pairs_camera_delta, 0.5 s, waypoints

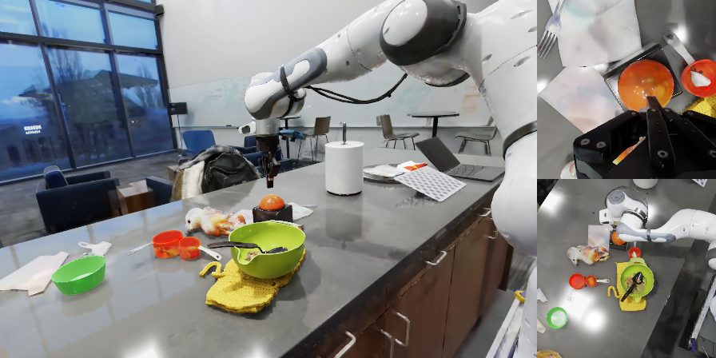R 6 18 926, 6 96 26, 40 21 -89, 0. Camera 412, -7 -96 -26

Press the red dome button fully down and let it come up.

position x=+1 y=+0 z=-3 rotation rx=+0.0 ry=+0.1 rz=-0.1 grip=+1
